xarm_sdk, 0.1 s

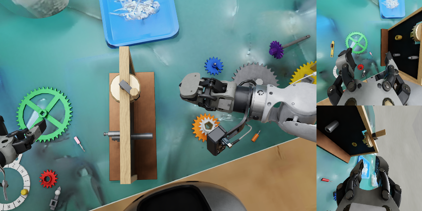R 371 -97 237, 47 86 -20, 36 2 93, 33. L 402 263 231, 55 -35 -76, -26 -93 25, 85. Camera 233 5 946, 17 -5 -98, -30 -96 0
right.set_servo_cartesian([371.5, -97.0, 237.0, 102.3, -17.6, 147.6])
right.set_gripper_position(233)
left.set_servo_cartesian([402.2, 262.8, 231.1, 161.7, -37.2, -4.1])
left.set_gripper_position(602)

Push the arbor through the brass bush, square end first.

right.set_servo_cartesian([369.9, -123.6, 231.1, 108.9, -22.5, 140.3])
right.set_gripper_position(228)
left.set_gripper_position(605)
